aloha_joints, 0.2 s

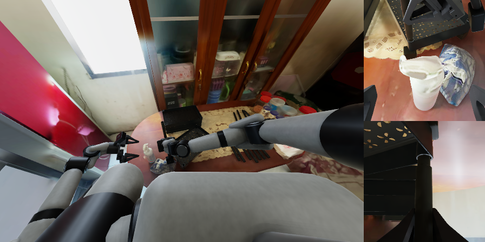R joints -45 5 -97 -89 -95 7 -64, 426 163 129, 68 19 -71, -27 96 0, 15. L joints 43 55 42 -114 29 -7 -85, 351 317 173, 26 -83 -50, -95 -30 0, 89. Torso joints 679. Base. Camera 65 60 691, 70 1 -72, 1 -100 0
[0.745, 0.952, 0.736, -1.985, 0.509, -0.124, -1.484, 0.99, -0.792, 0.095, -1.689, -1.550, -1.659, 0.122, -1.118, 0.17, 0.679, 0.000, 0.000, 0.000]

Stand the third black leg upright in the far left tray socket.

[0.745, 0.952, 0.736, -1.985, 0.509, -0.124, -1.484, 0.99, -0.783, 0.091, -1.689, -1.536, -1.664, 0.122, -1.112, 0.00, 0.679, 0.000, 0.000, 0.000]
